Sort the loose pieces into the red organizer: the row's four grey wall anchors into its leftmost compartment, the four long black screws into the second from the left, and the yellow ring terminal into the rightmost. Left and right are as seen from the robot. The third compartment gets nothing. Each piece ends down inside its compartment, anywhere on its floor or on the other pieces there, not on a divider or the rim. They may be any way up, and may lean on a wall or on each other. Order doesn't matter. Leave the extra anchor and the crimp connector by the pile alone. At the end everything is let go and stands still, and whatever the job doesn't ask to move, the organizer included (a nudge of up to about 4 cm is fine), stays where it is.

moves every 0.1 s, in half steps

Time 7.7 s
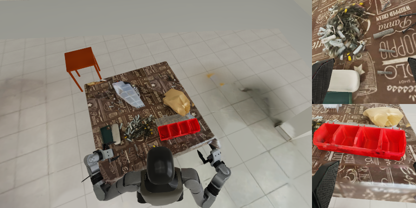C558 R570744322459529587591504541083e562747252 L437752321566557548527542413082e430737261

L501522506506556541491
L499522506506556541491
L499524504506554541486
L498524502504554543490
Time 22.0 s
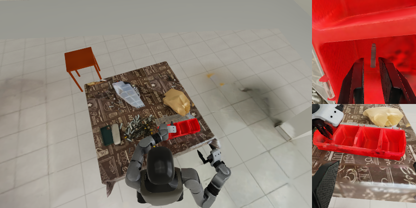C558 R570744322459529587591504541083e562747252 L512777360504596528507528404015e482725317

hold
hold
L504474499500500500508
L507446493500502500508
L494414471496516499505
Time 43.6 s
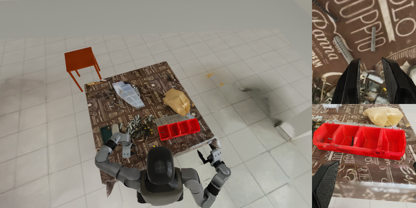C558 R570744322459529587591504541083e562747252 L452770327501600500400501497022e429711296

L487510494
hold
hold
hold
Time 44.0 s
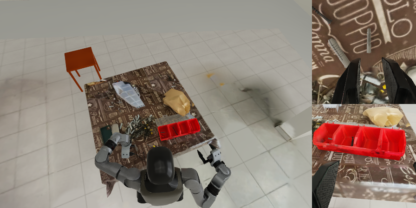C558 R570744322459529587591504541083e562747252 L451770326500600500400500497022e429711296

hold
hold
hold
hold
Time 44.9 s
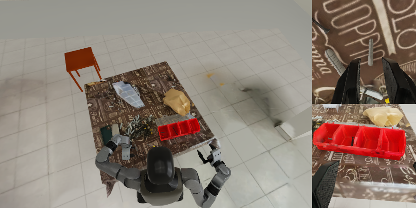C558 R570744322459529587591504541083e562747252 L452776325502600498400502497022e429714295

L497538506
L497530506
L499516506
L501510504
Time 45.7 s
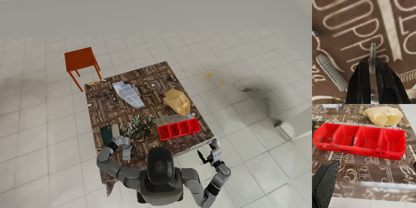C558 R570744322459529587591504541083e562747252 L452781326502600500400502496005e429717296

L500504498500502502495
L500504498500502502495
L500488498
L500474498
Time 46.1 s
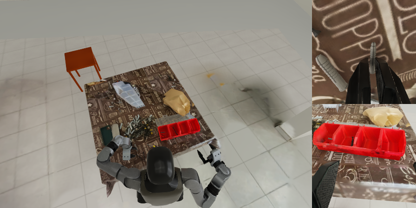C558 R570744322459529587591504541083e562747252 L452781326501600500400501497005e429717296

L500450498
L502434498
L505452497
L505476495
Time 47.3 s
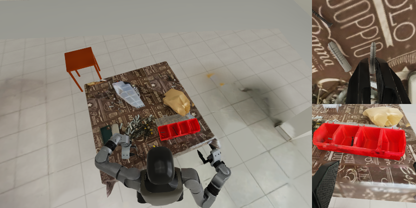C558 R570744322459529587591504541083e562747252 L452772326501600500400501497005e429712296

hold
L517482508500492498495
L536466517500486498495
L570444532503472496495
L596434538503462494495
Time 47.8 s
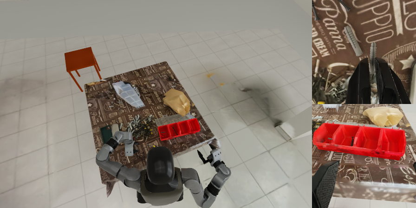C558 R570744322459529587591504541083e562747252 L459765330502600503401502488005e431710299

L613434544503450494495
L617440547501442494495
L620454553503436492495
L621462559505432493495
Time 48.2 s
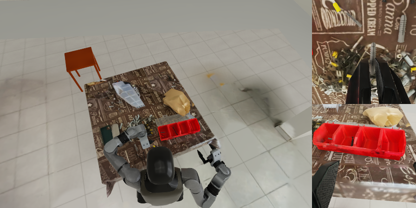C558 R570744322459529587591504541083e562747252 L480756339503600505409505459005e441709310

L622476566507430493495
L621484570509428493495e617480555
L617502569509430495495e630486541
L611518570507432497495
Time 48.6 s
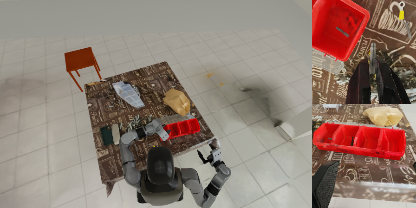C558 R570744322459529587591504541083e562747252 L501753348504599510427510432005e459707319

L583552558507440497495
L553570552509448495495
L519576535508462497495
L505574523508472499495
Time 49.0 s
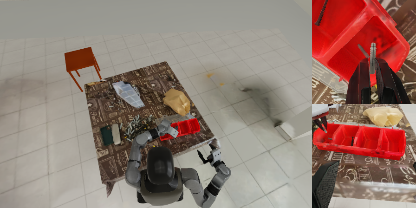C558 R570744322459529587591504541083e562747252 L514767354504599511451512413005e478715320

L494564517508484501495
L496562512506494503495
L497548510506500503495
L497536510506500503495
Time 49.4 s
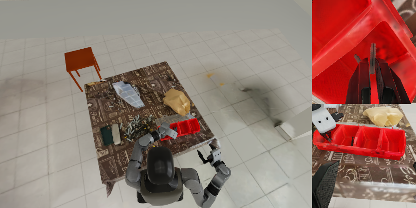C558 R570744322459529587591504541083e562747252 L514777355504599513457513411005e480721319

L497518508506500503514
L499508506504502503510
L499502506504502503507
hold
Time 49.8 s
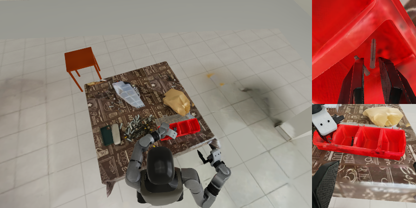C558 R570744322459529587591504541083e562747252 L514778356504599513457514411015e481722318

hold
hold
hold
hold
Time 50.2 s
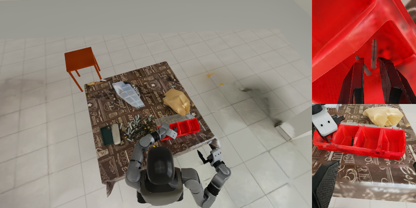C558 R570744322459529587591504541083e562747252 L514778356503599514456514411015e481722318

hold
hold
L500474498
L498450498
L491414493496500499500
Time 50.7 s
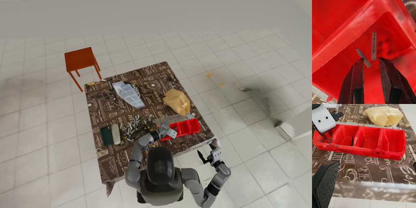C558 R570744322459529587591504541083e562747252 L513774356502599515456514411015e478719319

L488394486494498499500
L457404460488496498508
L432422438486494498508
L410474423484494498505
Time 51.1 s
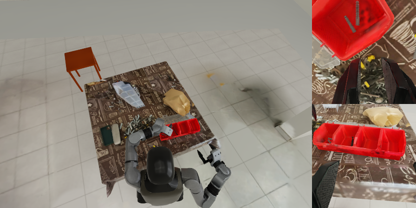C558 R570744322459529587591504541083e562747252 L504760353500599511460510409021e468710321

L413512415484498498500
L428546425486500498500e416510478
L440556439490500497500e435516477
L463552458492500499500
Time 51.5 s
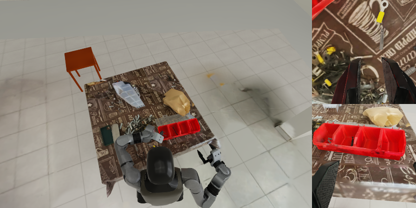C558 R570744322459529587591504541083e562747252 L489765341500600503461503408022e452711317

L474540472
L491518489
L497504495
hold
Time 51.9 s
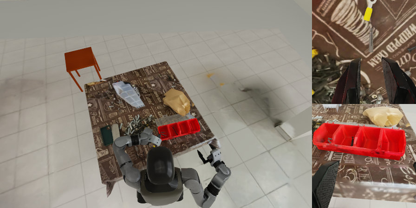C558 R570744322459529587591504541083e562747252 L486771337500600500462500408022e449713316

hold
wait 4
L503518496500502498500
L503540490
L503552492
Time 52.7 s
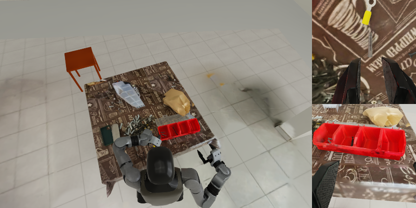C558 R570744322459529587591504541083e562747252 L486774336501600500462501408022e449716316

L502552498
L497540504
L498530502
L498518500
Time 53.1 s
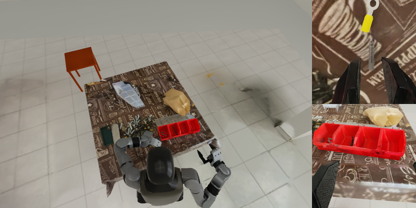C558 R570744322459529587591504541083e562747252 L486781336501600501462501408022e450720316

L500512500
L500508500500502500478
L500506498500502500478
L498506498500502502489
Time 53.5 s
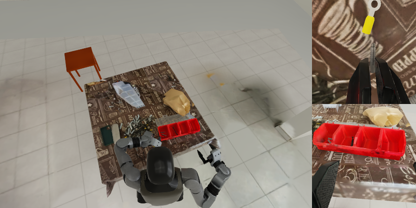C558 R570744322459529587591504541083e562747252 L486781336501600501462501408005e450720316

L498504498500502502495
L498504498500502502495
L498504498500502502495
L498490498
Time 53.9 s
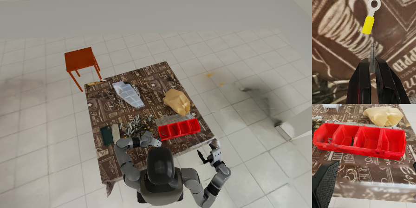C558 R570744322459529587591504541083e562747252 L486781336501600501461501408005e450720316

L498476498
L500450498
L502432500
L504448501
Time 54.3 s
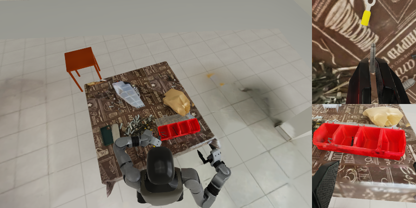C558 R570744322459529587591504541083e562747252 L486774336500600501460501408005e449716316

L504474499
L504490499
L502492502
L502492502
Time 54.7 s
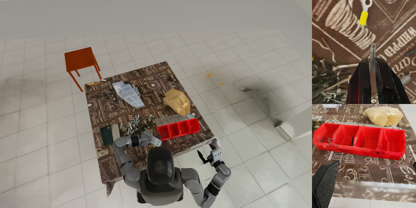C558 R570744322459529587591504541083e562747252 L486773336500600500460500408005e449715316

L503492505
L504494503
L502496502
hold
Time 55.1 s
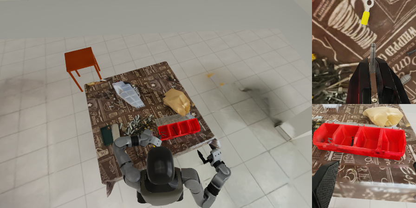C558 R570744322459529587591504541083e562747252 L486772336501600501460501408005e449714316

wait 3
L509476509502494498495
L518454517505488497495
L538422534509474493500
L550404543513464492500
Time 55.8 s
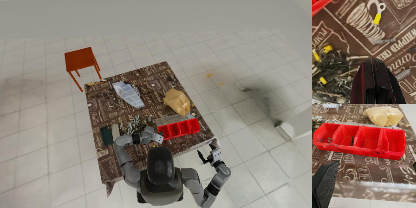C558 R570744322459529587591504541083e562747252 L490762340502600506468506405000e453710317

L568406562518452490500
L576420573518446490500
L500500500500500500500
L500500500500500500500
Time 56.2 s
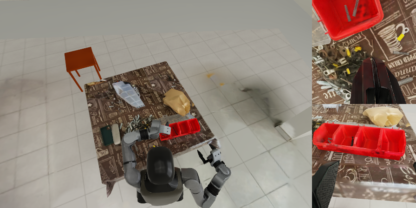C558 R570744322459529587591504541083e562747252 L500752348505599513486514402000e463705320

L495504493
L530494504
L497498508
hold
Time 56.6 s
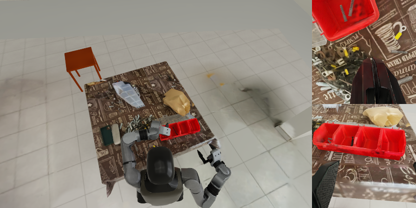C558 R570744322459529587591504541083e562747252 L500752346504599513484513402000e462705320

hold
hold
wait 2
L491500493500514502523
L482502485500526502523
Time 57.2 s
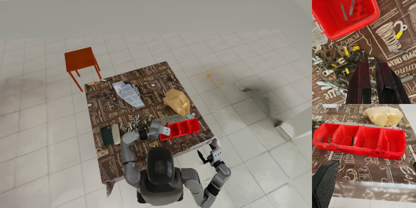C558 R570744322459529587591504541083e562747252 L499752347504599513483514402005e462705319

L473508476497546504517
L470516469497560506500
L472522468495570507500
L474524466495574509500
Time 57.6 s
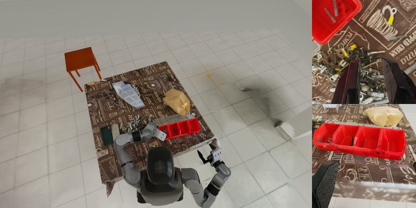C558 R570744322459529587591504541083e562747252 L494753343506599511450513414022e452704317

L478528471495576509500e468496483
L478530473495574507500e474496486
L482534473493574507500
L481532477495572507500
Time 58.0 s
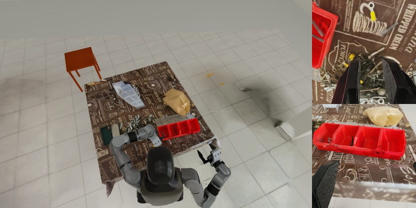C558 R570744322459529587591504541083e562747252 L491757339506600507421509439022e448704314

L481536479495572507500
L481538479495572507500
L482540481493570507500
L482542481493570507500
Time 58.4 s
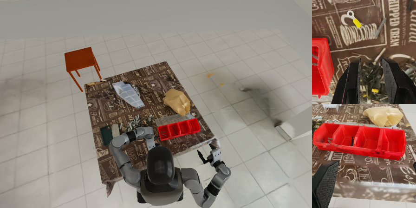C558 R570744322459529587591504541083e562747252 L488763337504600504402505482022e447707314

L485542480493564505500
L484542482493558505500
L488534484493544505500
L490528484493532503500
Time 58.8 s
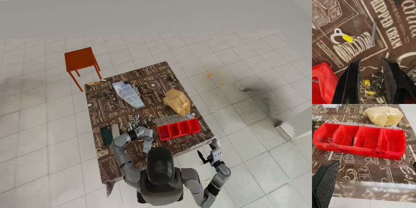C558 R570744322459529587591504541083e562747252 L487769335502600502401502514022e449709316

L492518487496516501500
L495512489496506501500
L497508490
L497506490
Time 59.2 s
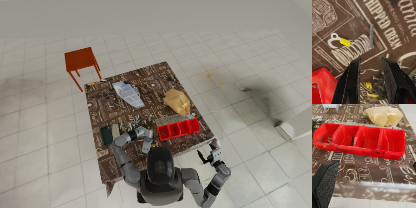C558 R570744322459529587591504541083e562747252 L486770335501600502402501518022e449710316

L499506490
L497506490
L499504492
L501502494
L501502496
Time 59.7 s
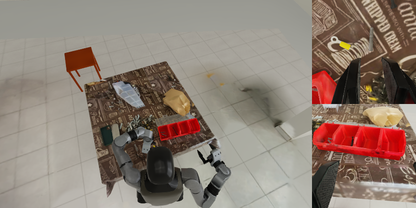C558 R570744322459529587591504541083e562747252 L486770334501600500402501518022e449710316

hold
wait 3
L496520497
L492540497500502500500
L492552501
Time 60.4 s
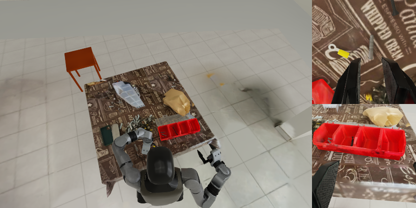C558 R570744322459529587591504541083e562747252 L485775332502600498402502519022e449712316

L495550505
L497538508
L497528508
L497516508
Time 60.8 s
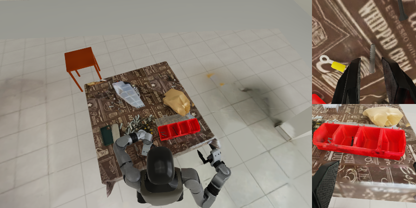C558 R570744322459529587591504541083e562747252 L485781332502600499402502519022e450716316

L497510506
L499506504502500500478
L499506504502500500478
L498506502500500502488
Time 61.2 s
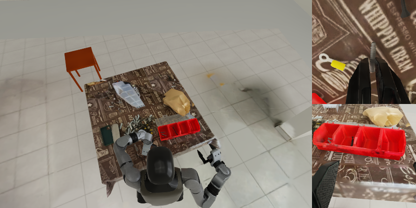C558 R570744322459529587591504541083e562747252 L485781333502600500402502519005e450716316

L496506499500500502495
L496506499500500502495
L496506499500500502495
L496506499
L496506499
L496506499
L496506499
L496506499
L496506499
L496506499
L496506499
L496506499
L496506499
L496506499
L496506499
L496506499
L496490499
L496476499
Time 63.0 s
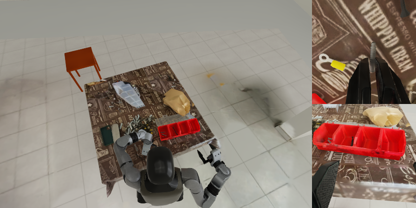C558 R570744322459529587591504541083e562747252 L485781333501600499402502520005e450716316

L496448499
L502426502
L504444501
L506472499
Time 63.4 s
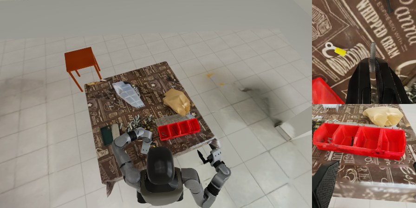C558 R570744322459529587591504541083e562747252 L484773333500600499402500519005e449711316

L504490501
L503490505
L503490505
L503490505
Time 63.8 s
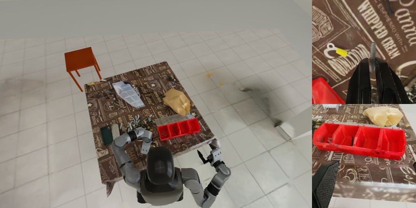C558 R570744322459529587591504541083e562747252 L485772333501600499402501519005e449711315

L503494505
L502496502
hold
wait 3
L512478514506504501495
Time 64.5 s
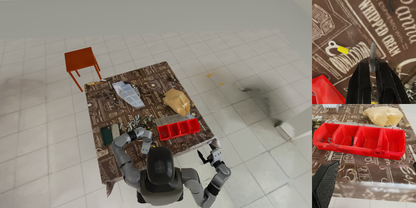C558 R570744322459529587591504541083e562747252 L485772333501600499402501520005e449710315

L525456526510508499495
L552432548518520501495
L570422564524528503495
L586436579530534504495
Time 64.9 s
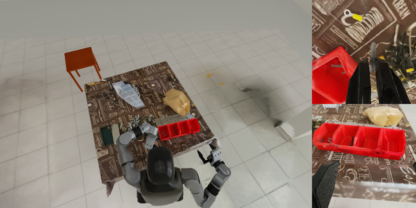C558 R570744322459529587591504541083e562747252 L495760341501599512406497533005e458705318

L585454587532532504495
L571488581530526504495
L552506574526518504495
L532532561522514503495
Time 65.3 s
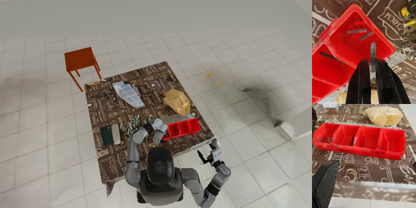C558 R570744322459529587591504541083e562747252 L509757352503597525413491548005e473704320

L523544552520514505495
L510558542518512504495
L505568535515510506495
L494572529511504506495
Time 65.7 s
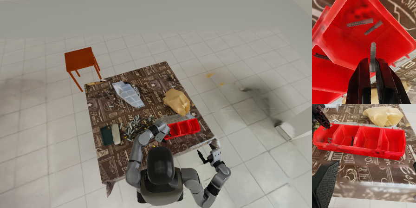C558 R570744322459529587591504541083e562747252 L514768358507594534417486555005e481710319

L494570525507502505495
L489556521505498505495
L487542518505498507495
L484522514505498505514
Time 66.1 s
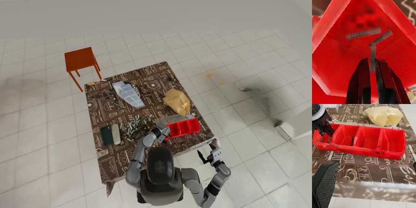C558 R570744322459529587591504541083e562747252 L515776360507593535417486555006e485715318

L486512510503500505510
L485506506503500505507
L490506503501500506500
L490506503501500506500
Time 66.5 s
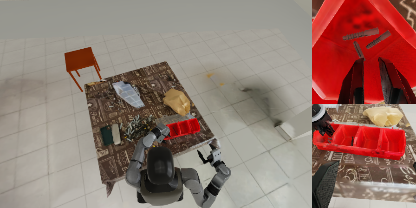C558 R570744322459529587591504541083e562747252 L515777360507593536417485554014e485716318

L490506503
L489504505
L494504501
L496502501
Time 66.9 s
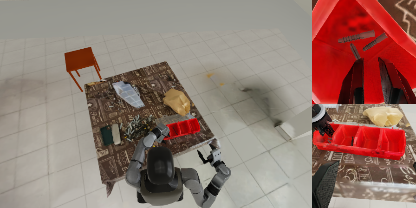C558 R570744322459529587591504541083e562747252 L513777361505593536418483554014e485716318

hold
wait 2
L501476494
L503452490
L496418473493486495500
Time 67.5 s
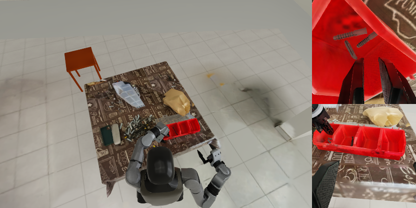C558 R570744322459529587591504541083e562747252 L512774361503593537418481553014e483714319

L488400458489472490500
L452410443482454485513
L435428428478450483513
L419456428474444482509
